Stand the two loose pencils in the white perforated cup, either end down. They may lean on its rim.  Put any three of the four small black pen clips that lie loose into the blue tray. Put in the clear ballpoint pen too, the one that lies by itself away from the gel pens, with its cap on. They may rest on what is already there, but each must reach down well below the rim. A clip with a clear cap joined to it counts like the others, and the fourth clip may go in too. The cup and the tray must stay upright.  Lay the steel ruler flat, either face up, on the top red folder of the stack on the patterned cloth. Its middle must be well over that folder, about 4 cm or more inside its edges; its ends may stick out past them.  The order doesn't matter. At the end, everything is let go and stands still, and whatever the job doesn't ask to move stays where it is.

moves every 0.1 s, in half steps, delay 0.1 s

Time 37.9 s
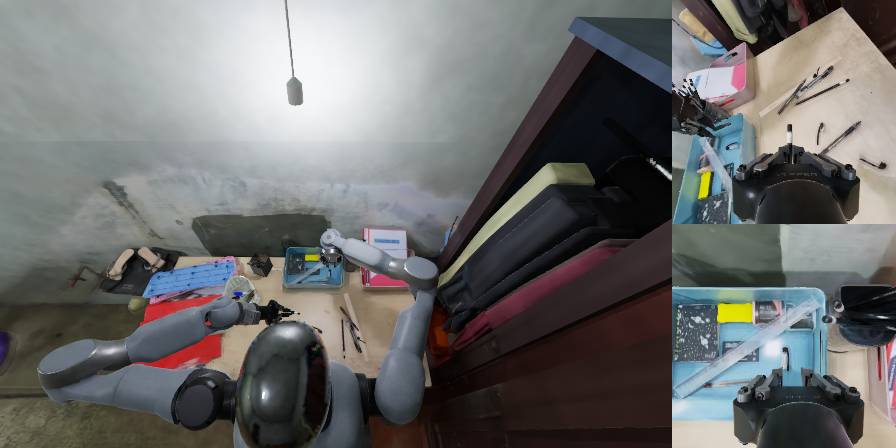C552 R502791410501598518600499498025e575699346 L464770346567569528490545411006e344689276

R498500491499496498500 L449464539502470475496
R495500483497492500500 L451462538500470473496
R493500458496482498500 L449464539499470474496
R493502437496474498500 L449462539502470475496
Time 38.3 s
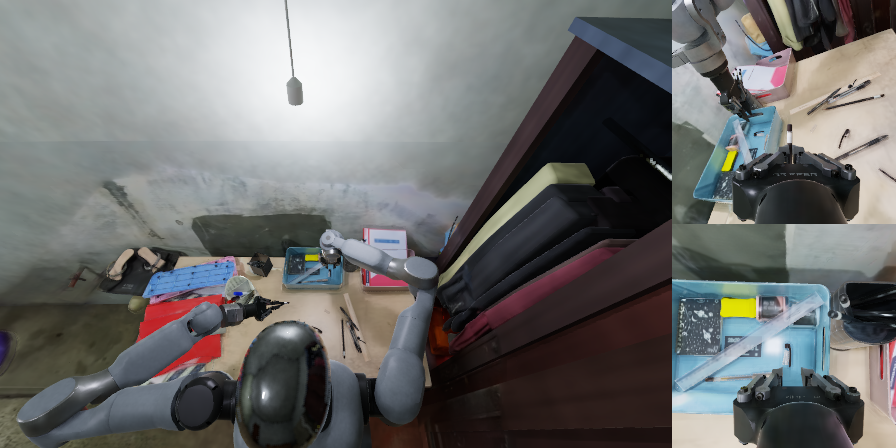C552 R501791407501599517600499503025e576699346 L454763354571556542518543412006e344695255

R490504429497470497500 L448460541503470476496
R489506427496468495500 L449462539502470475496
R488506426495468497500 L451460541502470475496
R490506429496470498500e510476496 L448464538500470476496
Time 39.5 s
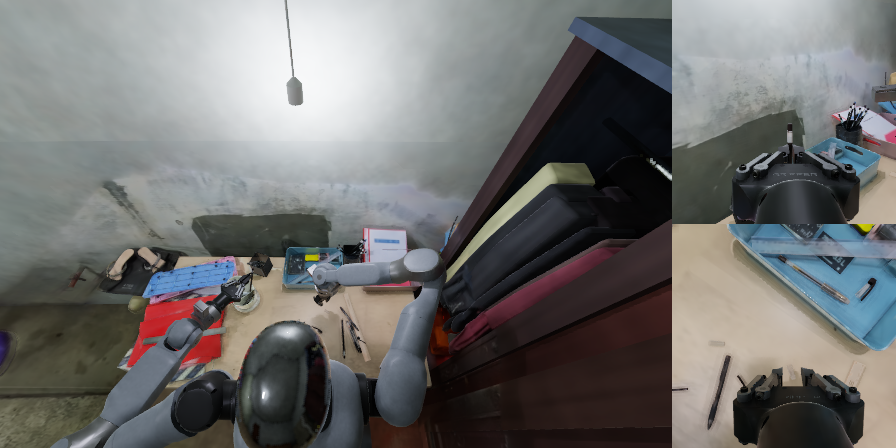C552 R493797364497600507577498563025e575681346 L422741377549519585585512448006e354709229

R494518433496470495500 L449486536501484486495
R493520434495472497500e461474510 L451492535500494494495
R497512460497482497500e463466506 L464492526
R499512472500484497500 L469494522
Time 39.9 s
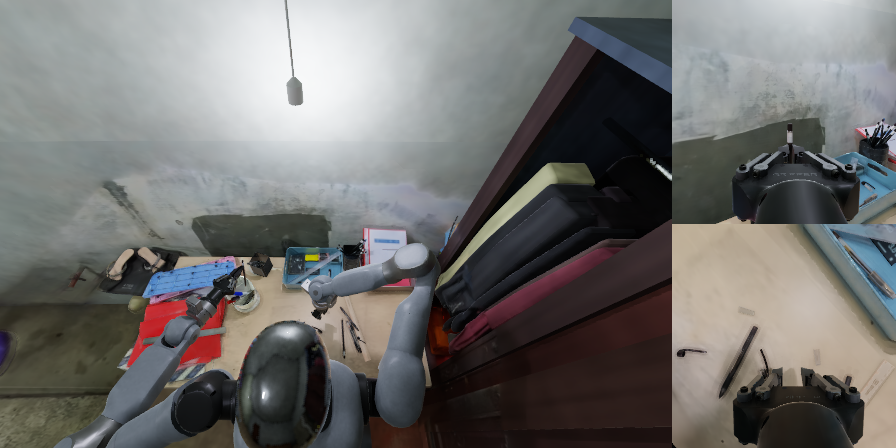C552 R491801351498600503563498577025e568676348 L412739384542516589590504457006e354712230

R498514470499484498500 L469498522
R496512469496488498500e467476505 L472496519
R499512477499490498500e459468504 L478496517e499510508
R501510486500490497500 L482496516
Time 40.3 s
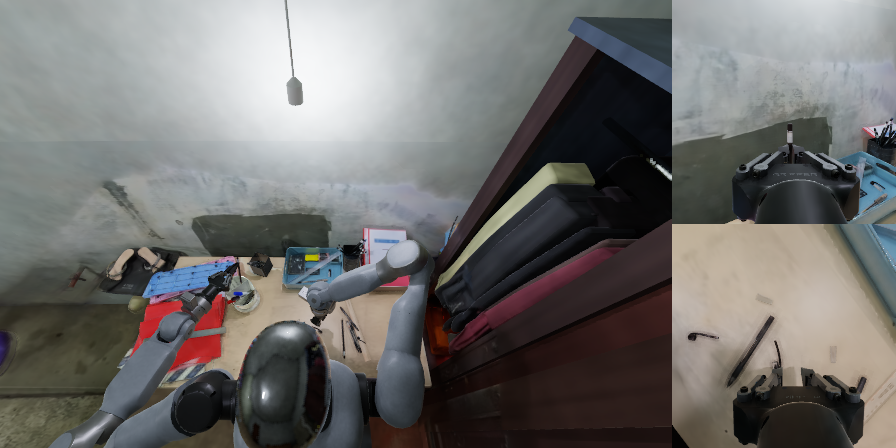C552 R490803346499600502556499583025e563673349 L407739387542516589590504457006e353712232

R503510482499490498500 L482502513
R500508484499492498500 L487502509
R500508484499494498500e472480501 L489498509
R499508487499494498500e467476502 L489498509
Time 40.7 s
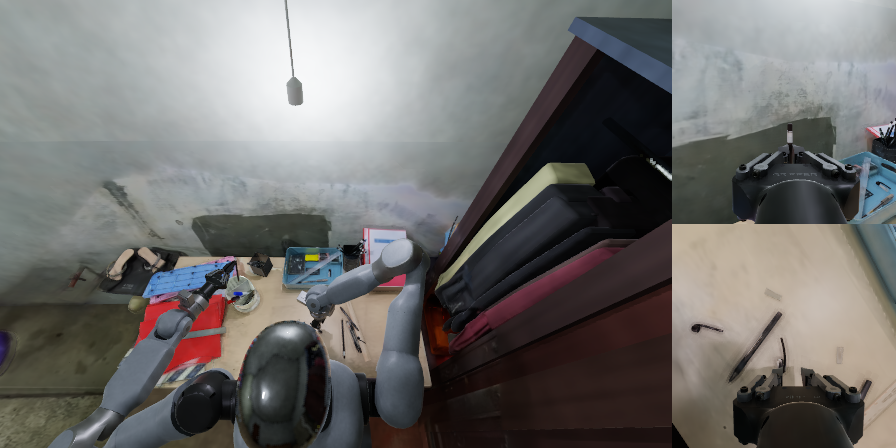C552 R489805343499600502551499586025e559671350 L404740389542516590590504457006e353713234

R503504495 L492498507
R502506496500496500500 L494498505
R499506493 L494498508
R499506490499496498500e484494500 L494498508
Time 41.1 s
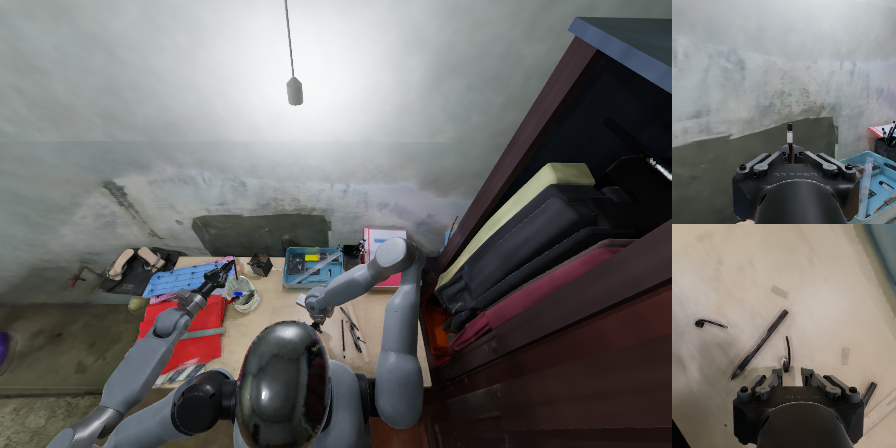C552 R489806341500600502548499588025e555668350 L402740390542516590590504457006e352713234

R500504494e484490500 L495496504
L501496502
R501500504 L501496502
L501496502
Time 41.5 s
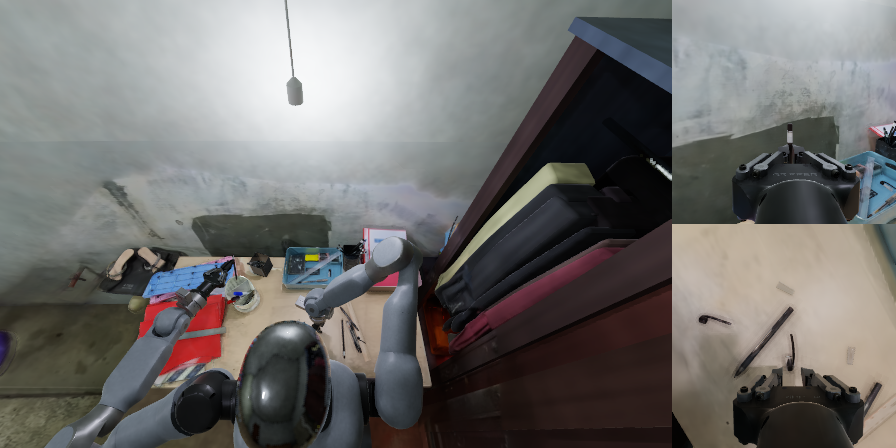C552 R489807340500600501547499588025e553668350 L401741391542516590590504457006e352713235

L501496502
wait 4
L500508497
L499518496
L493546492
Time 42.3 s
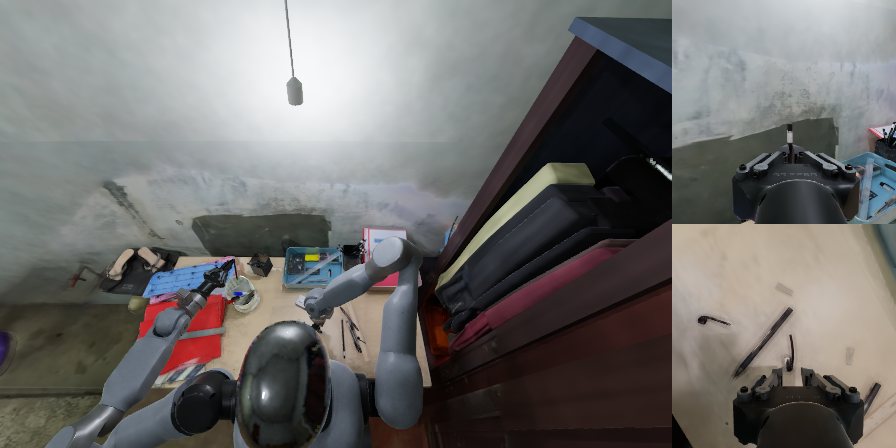C552 R489807340500600501547499588025e553668350 L402741391542515590590504457006e352713235

L492566491
L489576491
L491568492
L492544497
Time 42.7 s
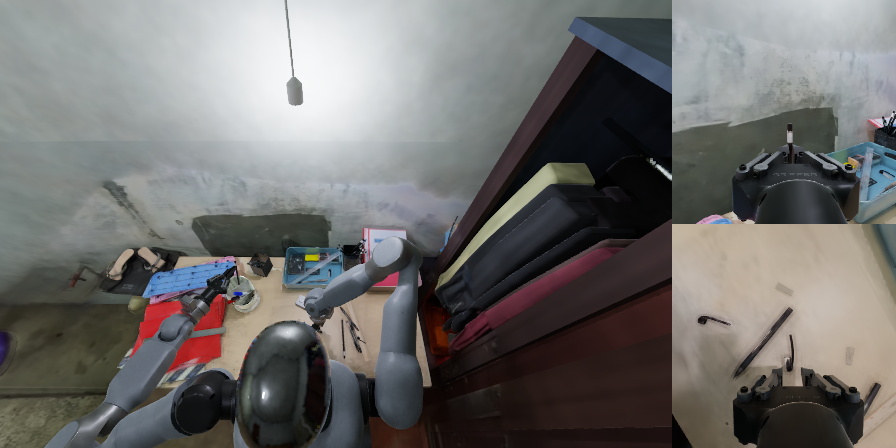C552 R489807340500600501547499588025e553668350 L401753389542515590590504457006e352713237

L493536498
Re493492498 L495536497
Re493492498 L495534497
R499512498500504500500 L495526497
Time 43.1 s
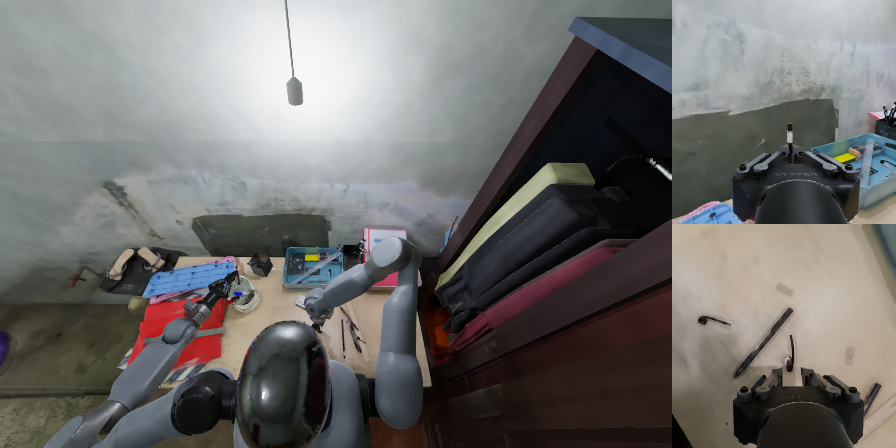C552 R489807340500600501547499588025e552668350 L400761388542515590590504457006e351714239

R496522498500508500500 L496522498
R497520497 L496522498
R499516498 L496518498e504512499
R500514500 L497514500e504514499
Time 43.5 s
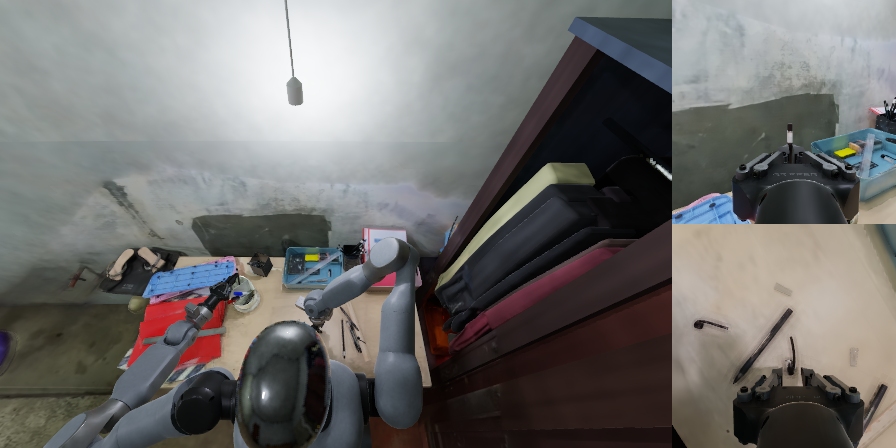C552 R489810340500600501550499587025e551670351 L400765388542515590590504457006e351714240

R500514500e508520503 L497514497
R500510500e511518504 L497510497
R499510498 L497510497
R498510501 L499512498
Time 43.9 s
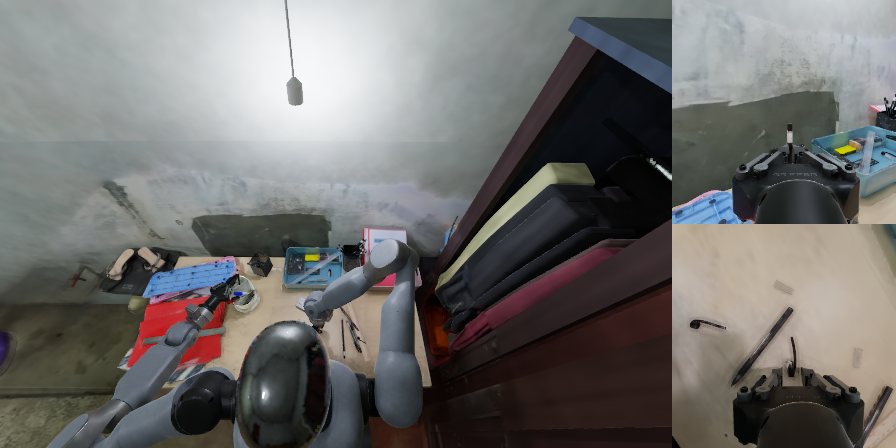C552 R489812340500600501550499587025e551673352 L399767388542515590590504457006e351716240

R500508500 L499512498
R500506500500500500475 L497506500500500500514
R500504500500500500475 L497502500500500500513
R500502500501500502486 L499500498500500500510
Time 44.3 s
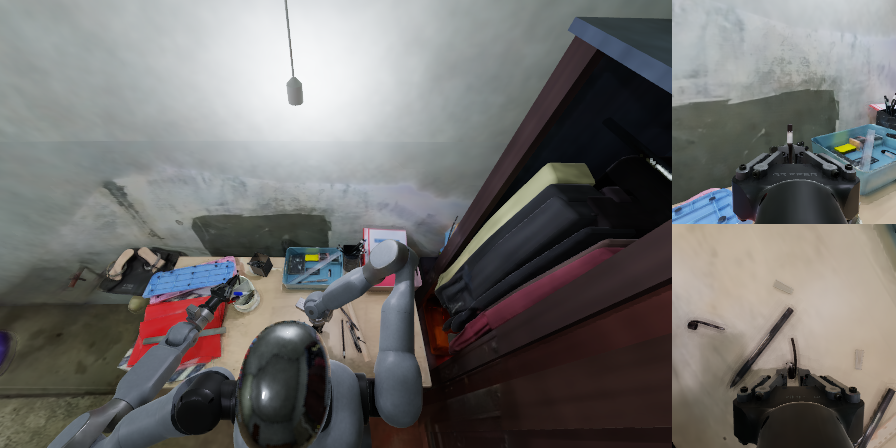C552 R489814340500600501550499587014e552674352 L399768388542515589590504457011e351716240

R500502500501500502488
R502502499500500500488
R502502499500500500488
hold
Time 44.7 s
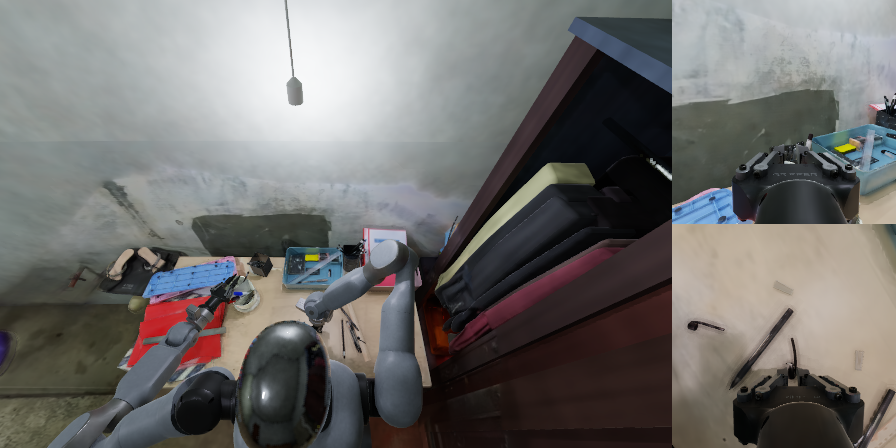C552 R488814340500600501550499587013e552674352 L399768388542515589590504457017e352716240

hold
hold
R501494502 L493494483501506504500
R503486503 L485486468502510509500
R502460511 L480480453502514514500
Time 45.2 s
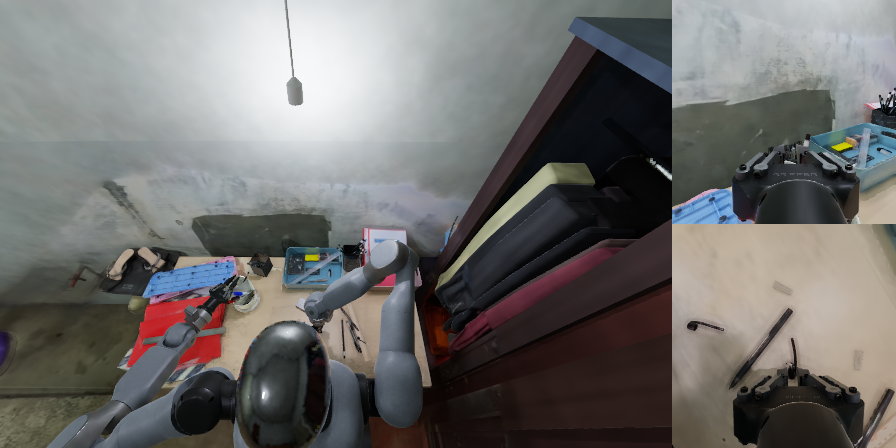C552 R489813341500600502550499587013e552673351 L399767385545516588589506454017e352715238

R500438518 L485478441503520519500
R496442532503514503490 L501482443506524522500
R498458537505528503490 L513490448504526523500
R500472545505534503490 L528498459504526523500
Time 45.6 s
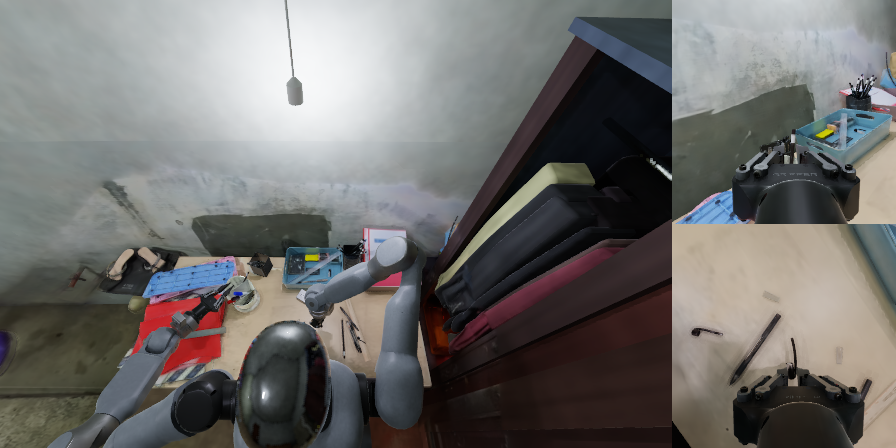C552 R489804345500600502556499583013e555666349 L398764373555521581578519441017e353710231

R500478548505536503490 L537504470505528524500
R500480558508538503490 L553512475505530524500
R500480558508538503490e533512495 L558514478505530524500
R500482558507538505490e540524497 L565518477505530524500
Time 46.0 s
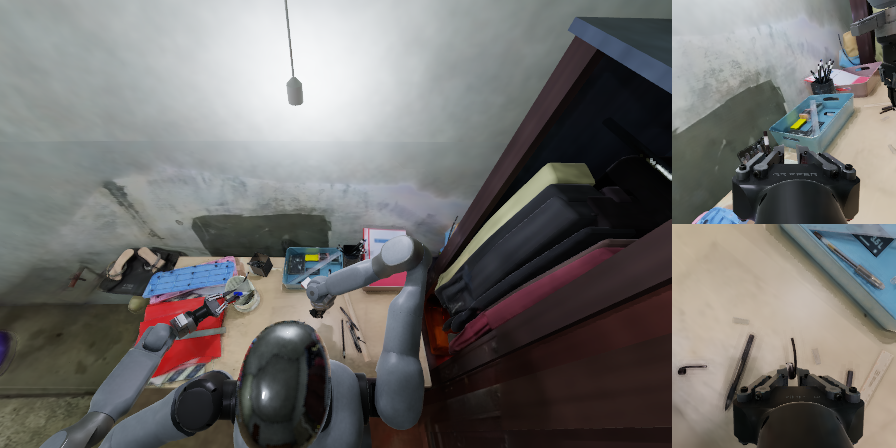C552 R490799355499600506576496564013e559664348 L406767366566530569560535428017e352706233

R498484552505538506490 L567516479505530524500
R499484554507538505490 L568516478504530523500
R499482557507538505490e537540500 L568520478503530524500
R499482557507538505490e544556499 L568522478504530526500
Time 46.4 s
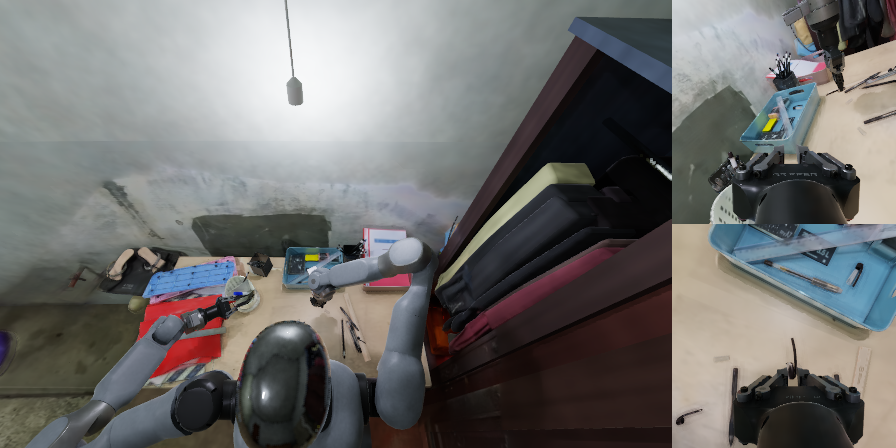C552 R491796366499599511591496540013e564668347 L419771362573541555535547419017e349704239

R497486551505540506490 L570520476505530524500e486490542
R497486551505538506490 L568518478504530523500e486488547
R501486555507538505490e526556499 L568516478504530523500
R502488560505532503490e527568500 L568518478505530524500
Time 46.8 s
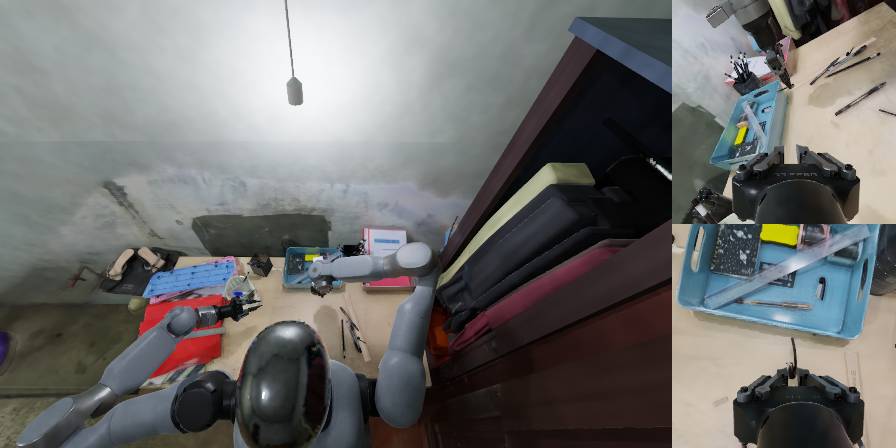C552 R492793377500599516599497513013e570675347 L431777357574554541508553416017e346700249

R496490556501526504490 L570518476505530524500
R497490566503514503490 L568516475504530523500
R501492574e503548500 L568518475503530524500
R501498574e501564502 L565520475504530526500
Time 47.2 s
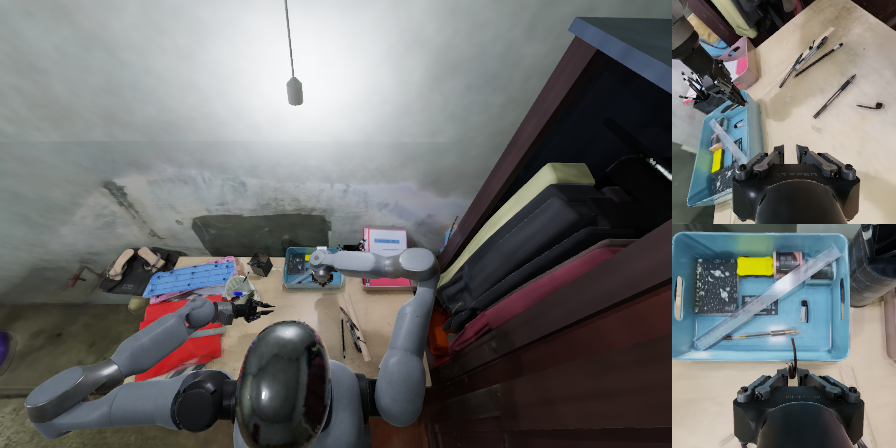C552 R493792389502598518600498499013e572685348 L444782352570566527480555419017e343693265

R501506571 L567518473505532524500
R501522565 L566520472503532524500
R497536561e480558504 L564524470503530524500
R500554540e483574499 L564522473505530524500
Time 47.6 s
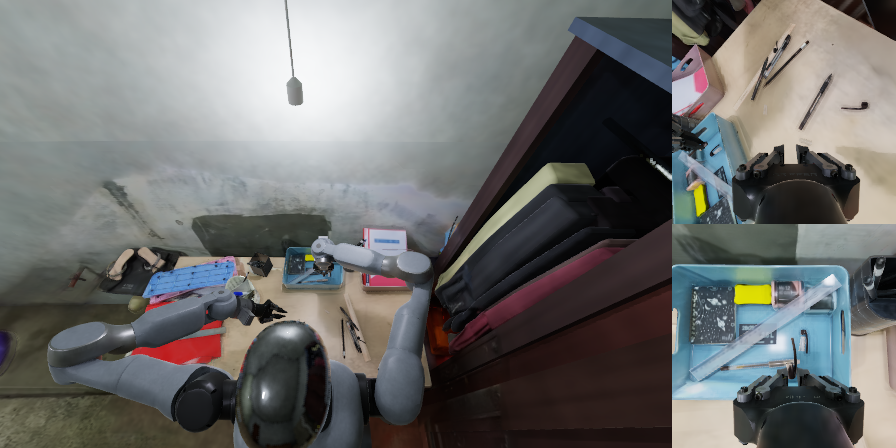C552 R494795403501598519600499499013e570694348 L457786348561578515453551428017e347682291

R497566521 L566522472504532526500
R495560512 L565520475504532526500
R497550508 L563520474504530526500
R500538506e492542494 L561520473503530524500
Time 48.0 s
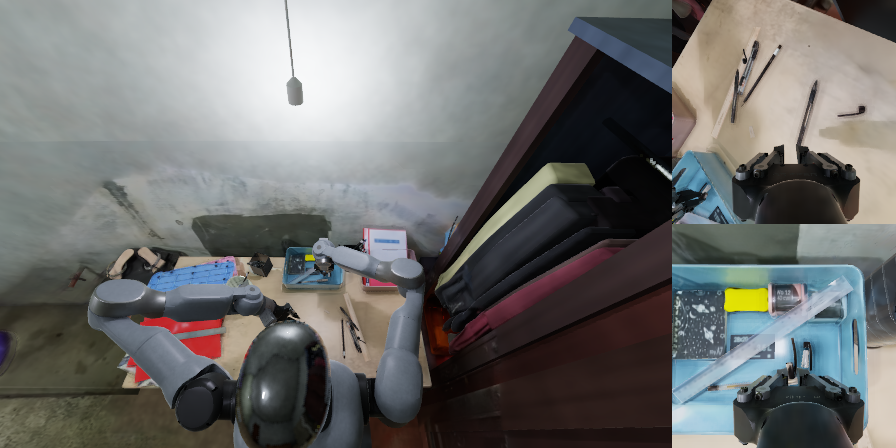C552 R494807408501598518600499498013e567705348 L469791343547588506430541442017e362673318

R498530504e493542492 L563520474504530523500
R494514500498500501514 L561522481505530524500
R494500500498500501513 L561522481504530526500
R494494502500500503510 L562522483505528524500
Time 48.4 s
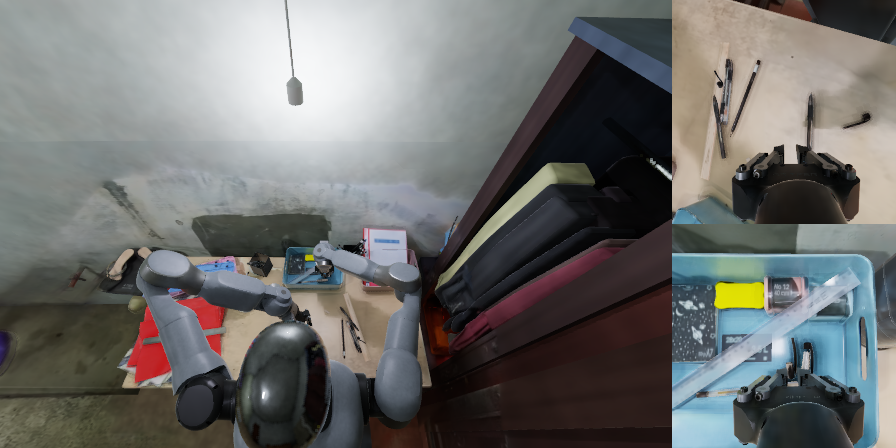C552 R494812408502598518600499498018e566711347 L481796337530595500412528461017e386669338

R497494503 L561522484505528524500
R497484500 L562522483505530524500
R496472498 L563522487505528524500
R496448495 L561524484505526524500e620542525
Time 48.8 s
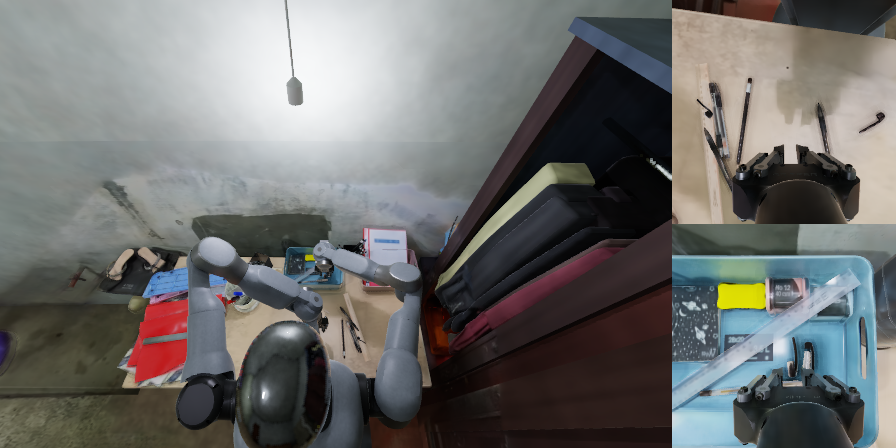C552 R494810408501598518600499498024e567710347 L493801332512599499402511482017e414670350

R498434491 L559522485506524522500e601556518
R496452498e511490498 L540514491502512511500
R497462497e509494498 L533510495
R498462491 L526514493e507546505
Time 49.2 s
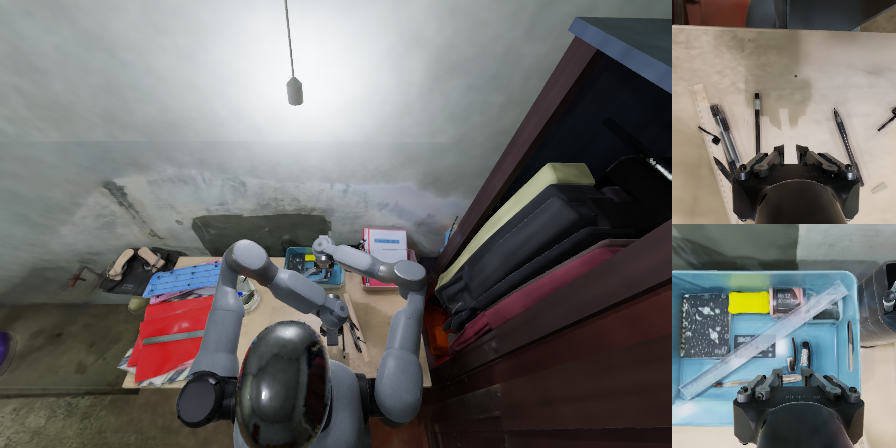C552 R494800407501598518600499498024e569706347 L502804329499600501400499495017e433677353

R496460495 L526512488e502554506
R497464500 L523512487
R500472497 L522508494
R499476498 L519508491
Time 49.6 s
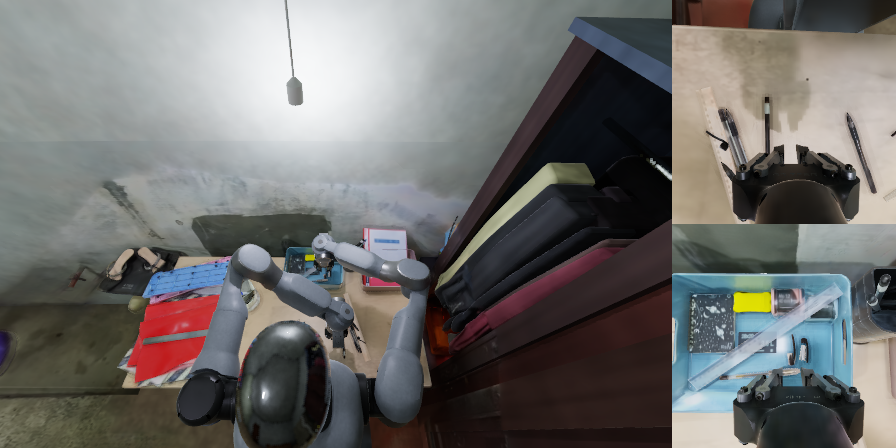C552 R493794406501598518600499498024e571704347 L507807327499600501400499495017e435685354

R499486498 L514508495e501528502
R498492501 L512506495e498530501
L512506492
L510504499
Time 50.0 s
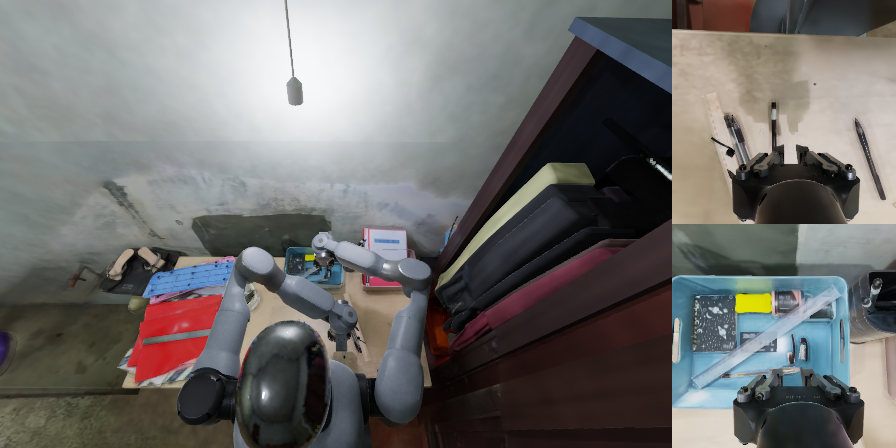C552 R493792405501598518600500498024e571703347 L510808326499600500400499495017e437689354

L510504496
Re497486503 L510504496
Re497486503 L510504496
L506502498
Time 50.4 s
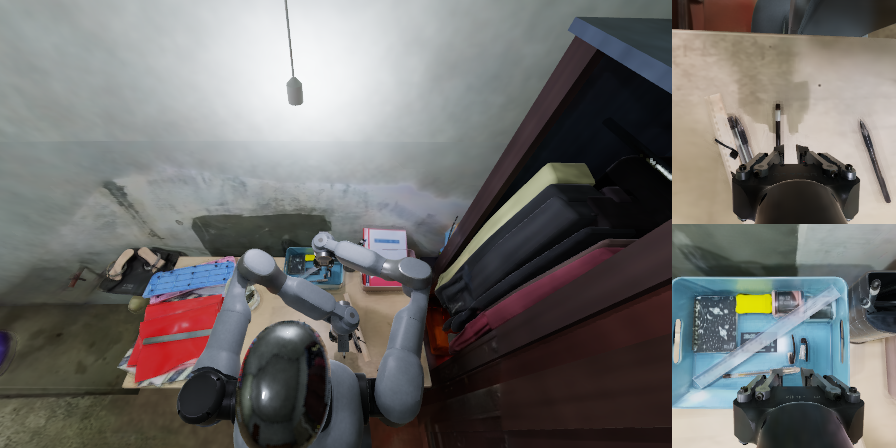C552 R493791406501598518600500498024e571702347 L511809325499600501400499495017e437692354

hold
hold
hold
hold
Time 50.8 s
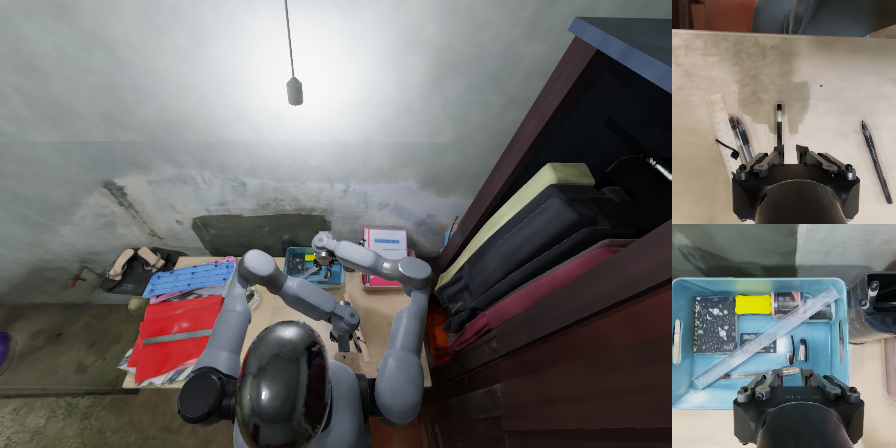C552 R494791406501598518600500498024e571701347 L511809325499600501400499495017e437693354

hold
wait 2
L511502485496500498500
L517504471492500499500
L516504476492500499500
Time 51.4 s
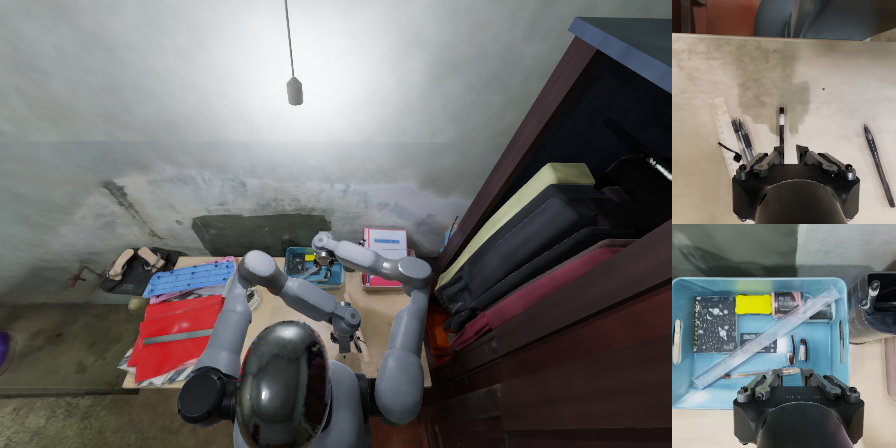C552 R493791406501598518600500498024e571701348 L513809323499600499400499495017e437695354

L514506482493500498500
L511508485
L508508485496500501500
L505510490
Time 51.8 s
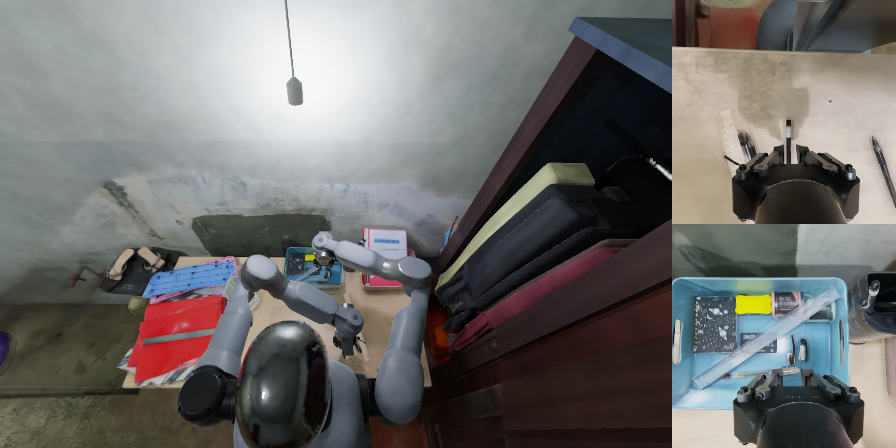C552 R493791406501598518600500498024e571701348 L515811319499600495400499495017e437701353

L503512500
L500512500
L500510500
L499510498
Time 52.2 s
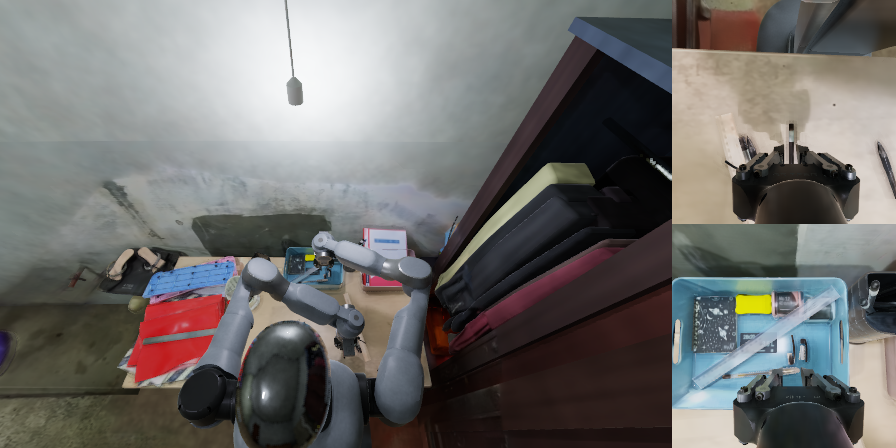C552 R493791406501598518600500498024e571701348 L516813318500600494400499495017e437705352

L497512500
L497510500
L498508501500500500483
L498506501500500500483
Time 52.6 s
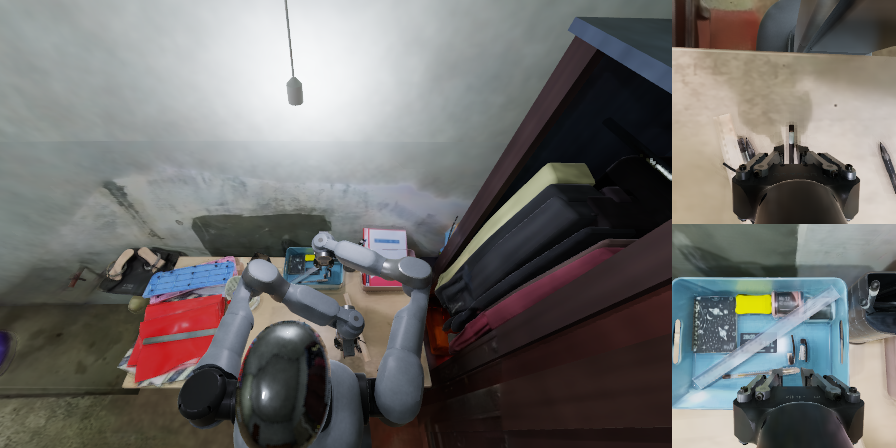C552 R493791406501598518600500498024e571701348 L516814318500600494400499495014e437707352

L497504500500500500491
L497504500
L497504500
L497502500
L497502500
L497502500
L497502500
L497502500
L496496501
L496490501
L488464505
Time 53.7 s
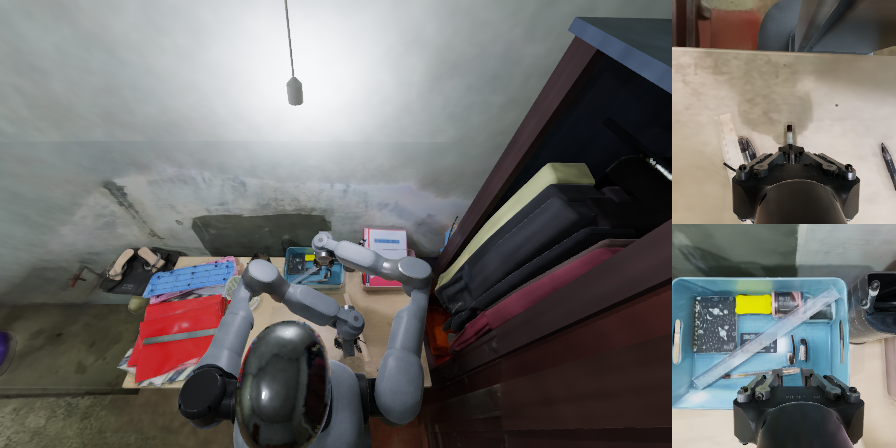C552 R493791406501598518600500498024e571701348 L516814318500600494400499495006e437705352

L485438508e491424511
L481432514500496494496e468414512
L470438521502492490496
L461450519495482483496
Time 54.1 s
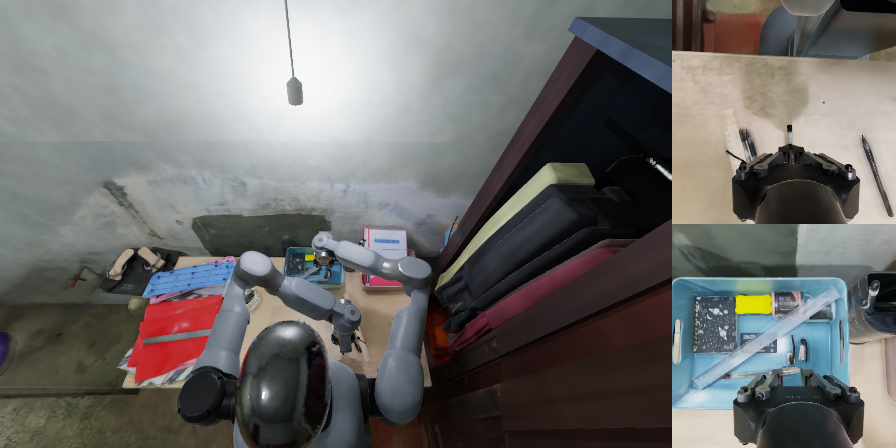C552 R493791406501598518600500498024e571701348 L512803320502600493400501492006e431695354

L463454519495474476496
L453462520493472474496e368464477
L454462517495474473496e372456466
L445466525497474476496
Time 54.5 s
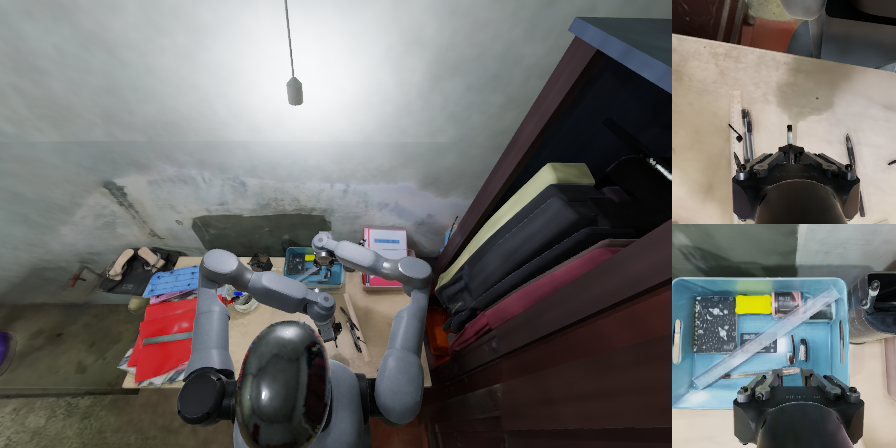C552 R493791406501598518600500498024e571701348 L505795325521597491405518473006e406691350

L445468519495472476496
L449466518493472474496
L451466517493474474496e388476420
L452466518493474474496e398472414
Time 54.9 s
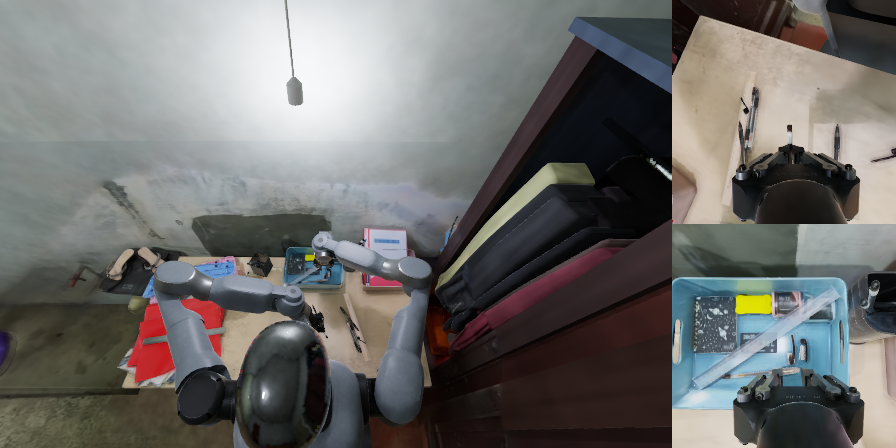C552 R493791406501598518600500498024e571701348 L494788331540591494418533454006e378689336

L447468525495472476496
L449468524493470474496
L450466522493472474496
L450468522493472474496e433498391
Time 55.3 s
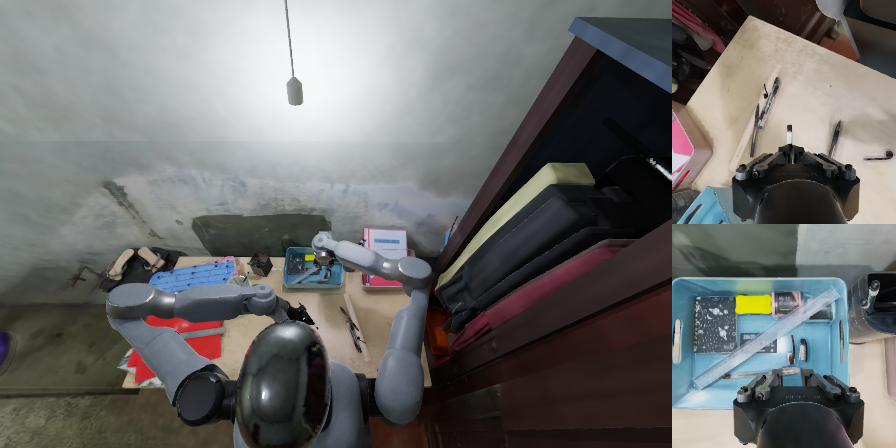C552 R493791406501598518600500498024e571701348 L484781337558582501437545437006e358687316

L452470524493472474496e446496393
L449468526495472476496
L448468529495470476496
R495502488499502498500 L450466531495470476496
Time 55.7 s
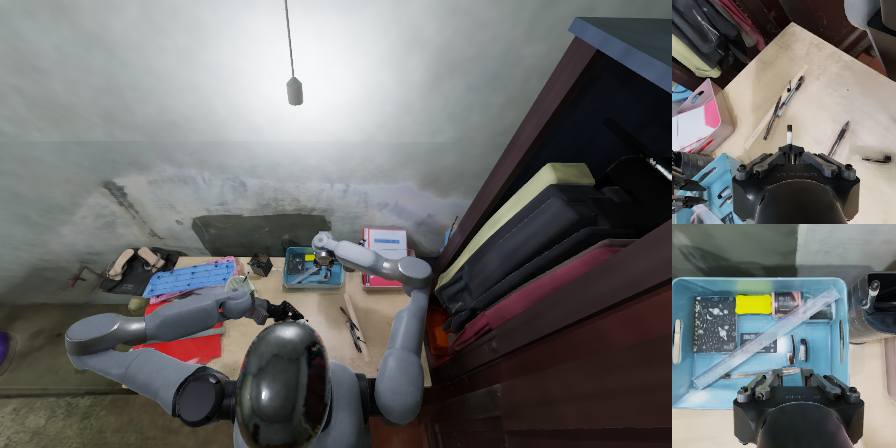C552 R493791406501598518600500498024e571701348 L474774342571570510461552424006e347688293

R492502478497504500500 L448468529493470474496
R483502454496506501500 L447470531493470474496
R478504439493510501500 L445472532495470476496
R473504430493510501500 L447470531495470476496
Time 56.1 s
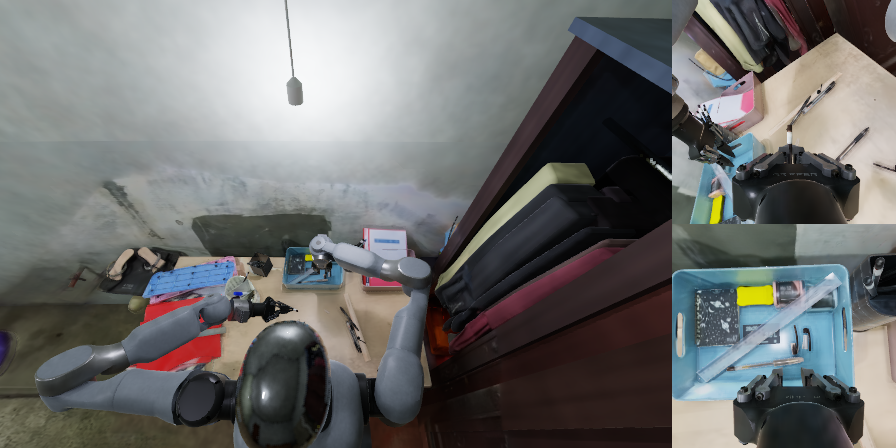C552 R491792399501599515600500493024e571702348 L464767348580556524488553416006e343690272

R473504433494510502500 L446472529493470474496
R472506429493510504500e500536494 L446472529495470476496
R475506432491510502500e498540494 L444472530495470476496
R472508432491510502500 L446470529493472474496
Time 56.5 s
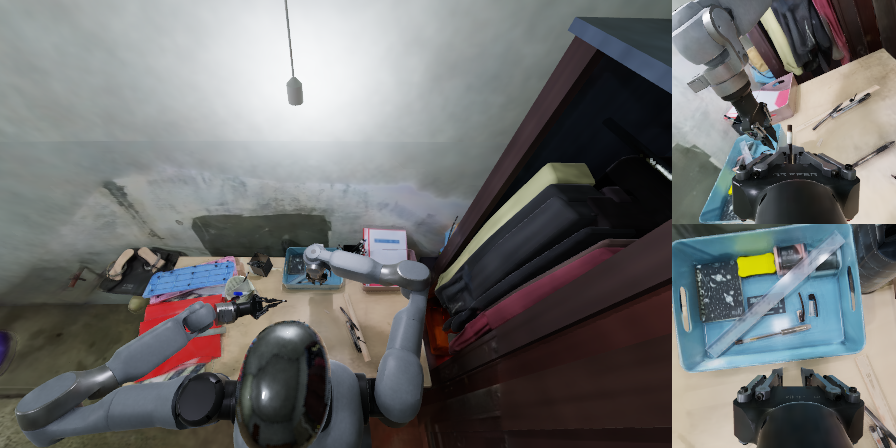C552 R486793386501599510599501485024e570706347 L453760355582542539516549414006e343692257

R472508432491510502500 L444472530495472476496e511518440
R472508429491510502500 L444472530495470476496e512520441
R475508432494512502500 L447468531495470473496
R473510433494510502500e491538492 L447468531496470474496
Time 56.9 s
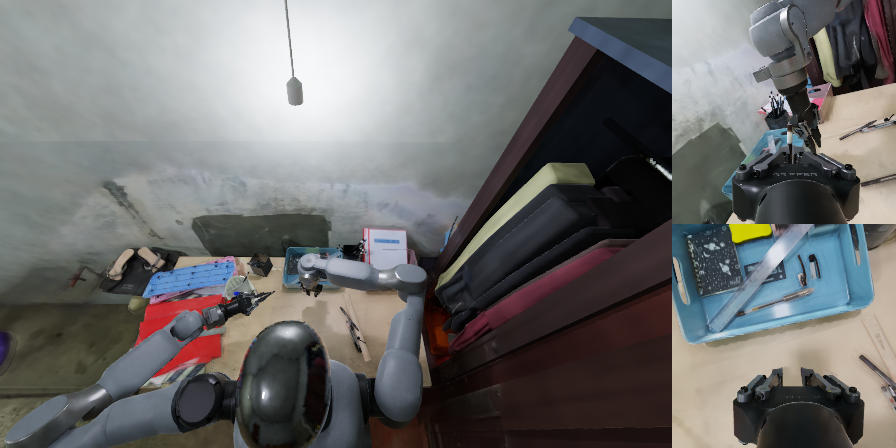C552 R480795372500600505597501476024e569711346 L442754361579528554542539418006e346694246

R473510430491510502500e489542491 L444468530495470476496
R472512429491510502500 L446466529495472476496
R472510432491510502500 L446466529496472474496
R473510430491510502500 L446468529496470474496
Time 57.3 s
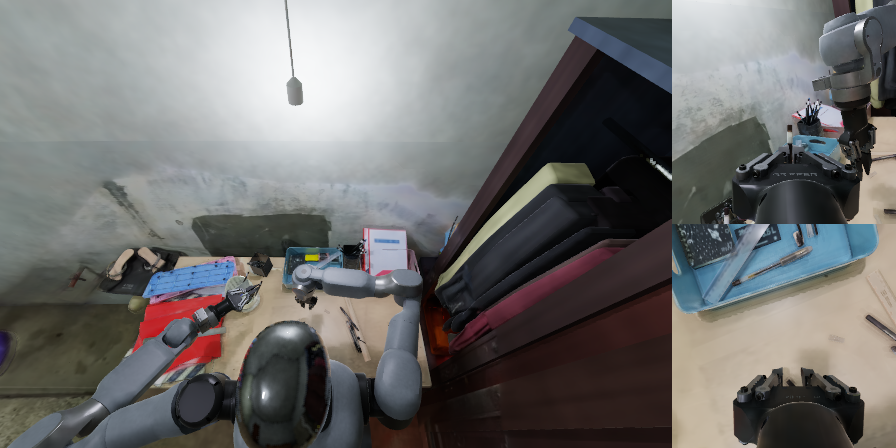C552 R475797358498600500594501467024e567717345 L431747367570517569565525428006e348695238

R475510432493510501500 L446470529495470476496
R476510430494510502500 L450468528496472474496
R476512430493510504500e487540488 L451470527496472474496
R476514430491510502500e482544486 L451476527496472474496
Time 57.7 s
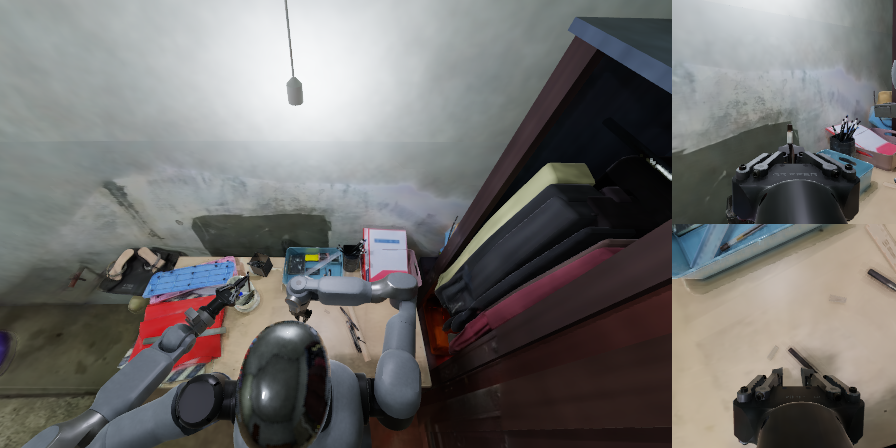C552 R470799345497600495591501459024e564722344 L418741374555508583583508444006e350697233

R472514429491510502500 L450480528496474474495
R473514433491510502500 L447484528497484484495e506520492
R476516439493510501500 L447488528499494496495e503518497
R485512462496506501500 L460492522
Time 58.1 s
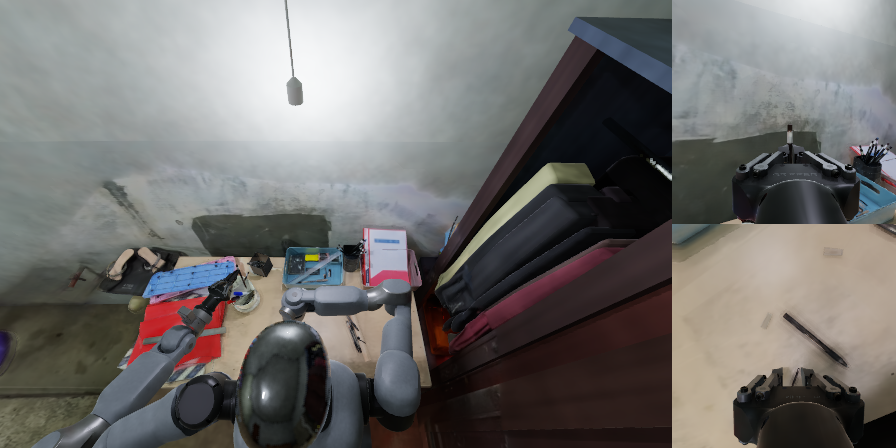C552 R465802331495599490587500451024e560729342 L408738379544504590590494457006e351700231

R488510468497504503500 L466496519
R489512470497506503500 L468498518
R492512473 L469498516
R493510477497502500500e492524488 L475498514
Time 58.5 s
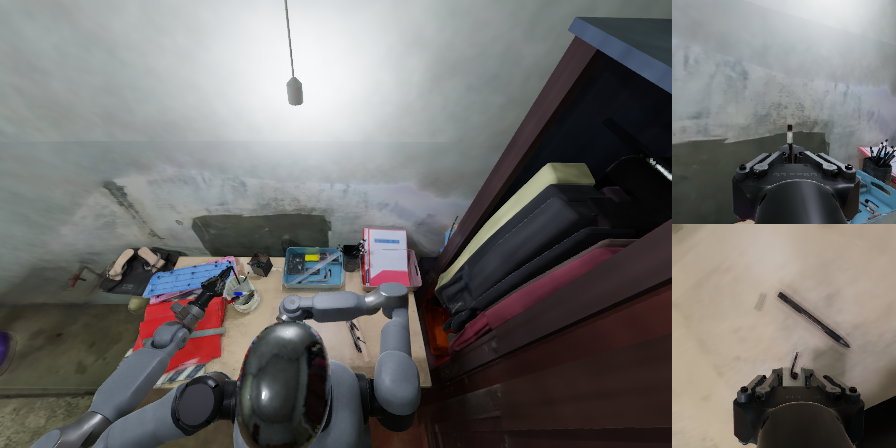C552 R462804325493599488585500448024e558733341 L401739382543504590590494457006e351700232

R493508480497504500500e492524488 L479498513
R492506478 L479498513
R492504485498502501500 L484496512
R497504487 L487496509
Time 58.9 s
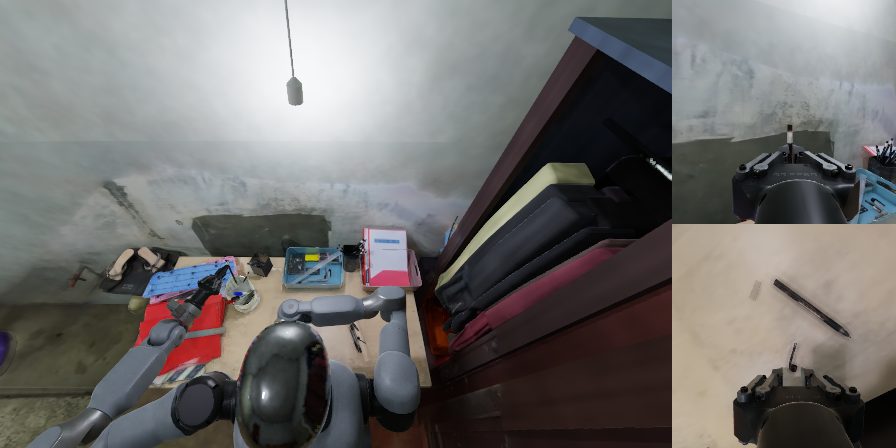C552 R461805321492599487584499446024e557736339 L397739384543505590590494458006e350701234

R498506489497502500500 L488496508
R498504491 L491496508
R496504493 L491496508
R496506490500504500500 L491496508
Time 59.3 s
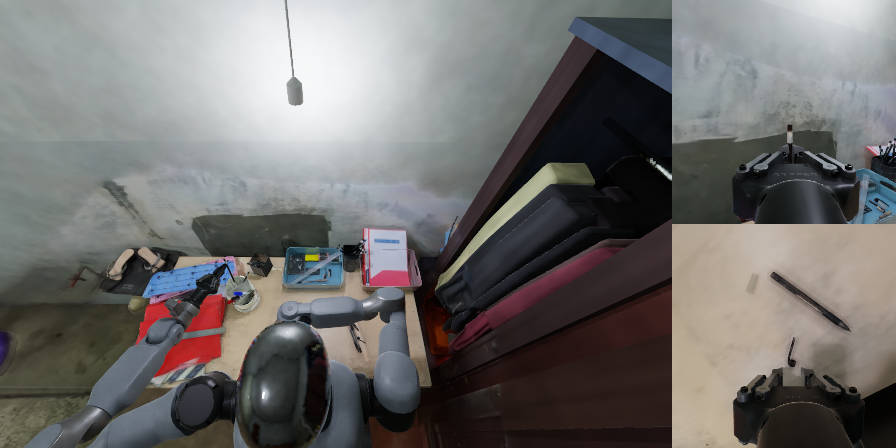C552 R460806319492599485584499446024e557737338 L395740385543505590590494458006e350701235

R498506491 L491498505
R500502494 L495496504
R499500498 L500496503
L501496502
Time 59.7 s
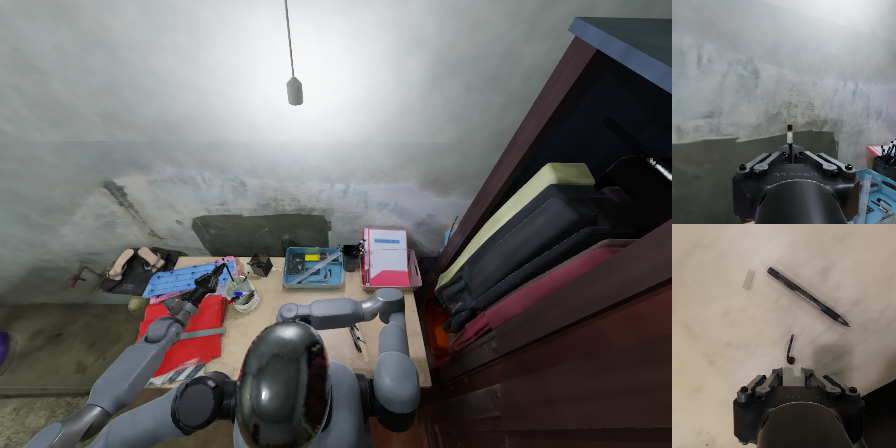C552 R460807318492599486583499444024e556738338 L394740386543505590590495458006e349701235

L501496502
L501496502
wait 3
L499506498
L497514500
L493542495
L489562491
